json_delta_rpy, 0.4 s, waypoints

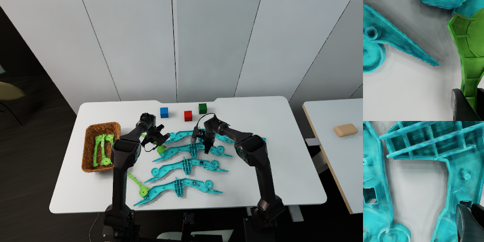R 384 -115 39, 0 -1 -100, 95 -31 0, 9. L 427 190 43, 0 1 -100, -72 69 0, 15. Camera -147 49 1095, 56 -2 -83, -6 -100 -2

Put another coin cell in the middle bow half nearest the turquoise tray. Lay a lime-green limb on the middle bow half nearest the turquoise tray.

{"right": {"position": {"x": 0.4, "y": 0.4, "z": -5.9}, "rotation": {"roll": -0.1, "pitch": -0.2, "yaw": 0.9}, "grip": 0.00}, "left": {"position": {"x": -0.8, "y": 0.0, "z": 0.1}, "rotation": {"roll": 0.3, "pitch": 0.6, "yaw": 0.1}, "grip": 0.00}}
